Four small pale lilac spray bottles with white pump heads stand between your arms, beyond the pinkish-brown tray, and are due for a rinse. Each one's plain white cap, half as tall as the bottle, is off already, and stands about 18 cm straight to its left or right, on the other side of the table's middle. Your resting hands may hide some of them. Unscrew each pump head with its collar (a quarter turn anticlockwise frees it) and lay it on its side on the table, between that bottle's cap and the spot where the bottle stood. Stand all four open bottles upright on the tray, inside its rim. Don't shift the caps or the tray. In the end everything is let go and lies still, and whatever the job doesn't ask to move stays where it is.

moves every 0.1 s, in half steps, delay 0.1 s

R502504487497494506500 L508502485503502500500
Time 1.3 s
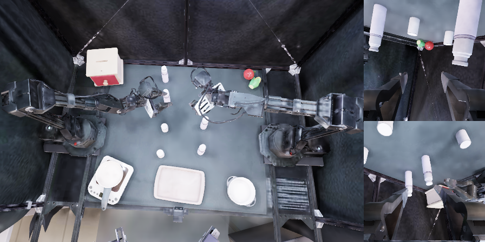C571 R513704345448577537432489428052 L487719353588535533460517590052

R505510473497488511500 L515502470504506499500
R510508458496480520500 L526506449506508497500
R512508445496476525500 L531510442506506497500
R513510437494476532500 L535514435504506499500
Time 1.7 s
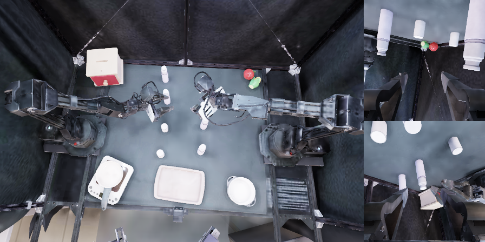C571 R515708339439574529441481422052 L489722346589534531463513592052

R514514430493476534500 L540514431503506497500
R509506451496484522500 L532502457
R512506451498488524500 L533500456503502497500
R515512443499488528500 L536504451504500499500
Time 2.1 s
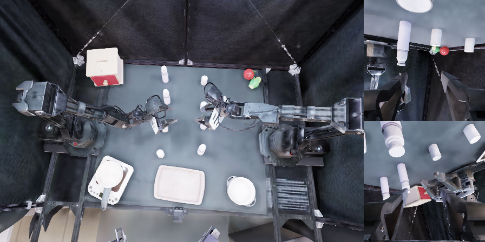C571 R518711329426564519453470417052 L494726337589535529466511593052

R513508450500488524500 L533502450
R514512447502490523500 L536504442502502496500
R518514443502490526500 L541508444503500497500
R516512450502494523500 L535504449
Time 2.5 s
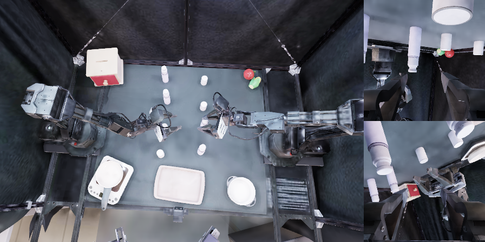C571 R520714319416552513465465413052 L499729327589535529467508594052

R519514450503498521500 L536504445504500499500
R522518447503500521500 L541506441
R519516455502498517500 L533504448503500497500
R522520458508500514500 L535504443503500497500
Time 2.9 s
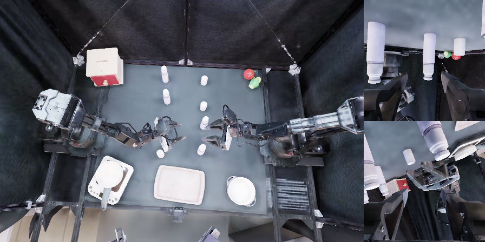C571 R524716309409541511473463411052 L504733317589536529468504595052

R525526456512502513500 L541506441504498499500
R520524460511500509500 L533502450
R521526464515502508500 L532502446503498497500
R521526473521504508500 L535502452
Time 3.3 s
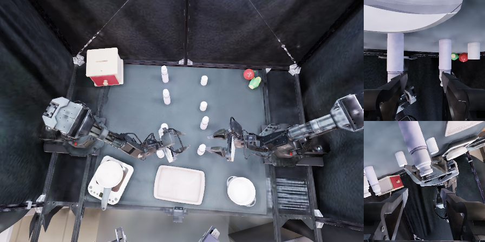C571 R527719302407533514474467409052 L508737308588537531466501594052

R520524471520502506500 L530500456
R516524479520504504500 L527496459502498496500
R513524491523506501500 L527494467
R512522492521506499500 L524492470
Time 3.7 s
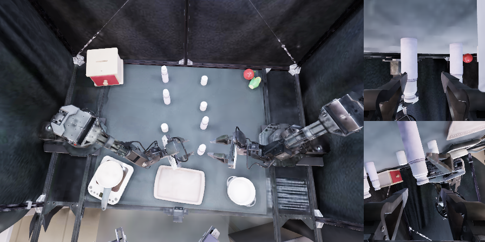C571 R530723297406529519474477406052 L512739302587537533465498594052

R512518495518504499500 L521490473
R507512496511504500500 L518488481
R504510499514502501500 L516488482499498496500
R504510499518502499500 L518486484
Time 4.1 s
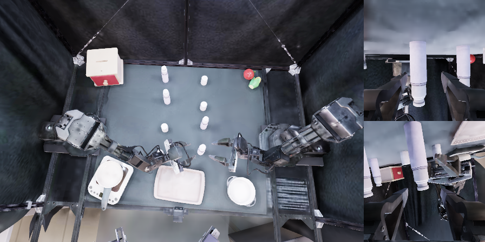C571 R531726296407527523472485405052 L514741299587537534464498593052

R501510499521504499500 L519486482
R502510496521504499500 L518486481499498496500
R500506497518502499500 L518484481
R500502497511502500500 L513482485
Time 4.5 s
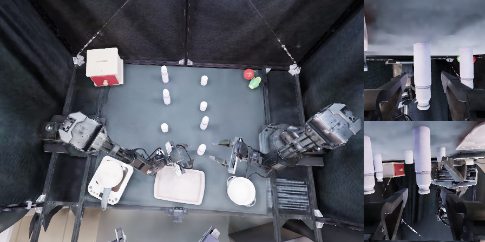C571 R532728296407525528471497404052 L515742296586537535463498593052

L512480492
R496496498 L509480495
R496496498 L510482496
R496496498 L510478493
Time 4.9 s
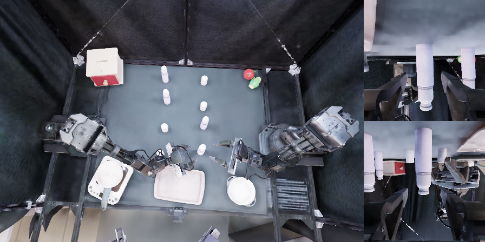C571 R532728296407525529470499405052 L516742296586537535463498593052

L509478495
L506482495
L506484497
L504486496
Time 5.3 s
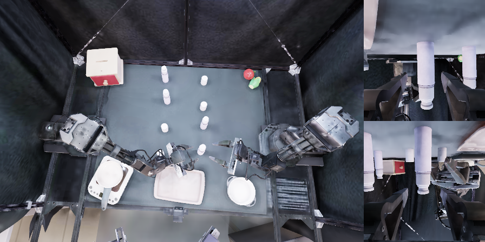C571 R532728296407524529470499405052 L516741296586536535463498593052

L501490499
L501492499
hold
hold
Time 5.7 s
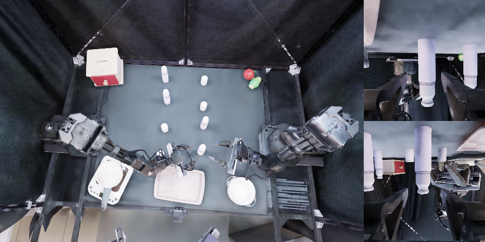C571 R532728296407524529470499405052 L517740295587535535463499593052

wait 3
R478504509 L518508511
R454508518 L537518520
R441514527499502501500 L551530532
R435514527 L555542542
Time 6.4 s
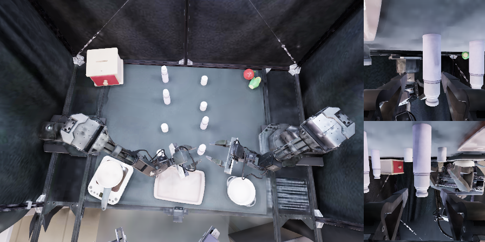C571 R526729298407524529470500405052 L522740295588534533465499594052

R457508515 L535532533
R481504506 L516524520
R496502498497500500492 L505518512501498504495
R499500499497500500492 L500518511501498504495
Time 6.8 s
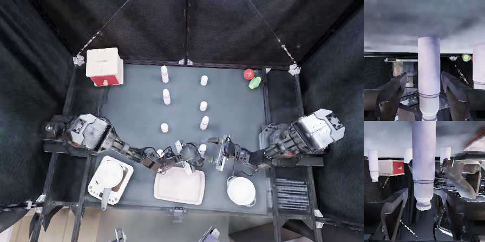C571 R521730300407523529470500405049 L527742298588534534464500593050

R500502500497500500495 L500520511
L498518513
L500514511
L498508507
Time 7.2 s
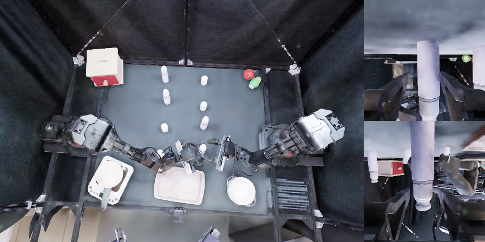C571 R520730299407523529470499405044 L526743299587535534464499593047

R501500501500500500494 L498504504
R500498503500502500494
R500500500500500500460 L499502501500500500460
R500498500500500500461 L499502501500500500460
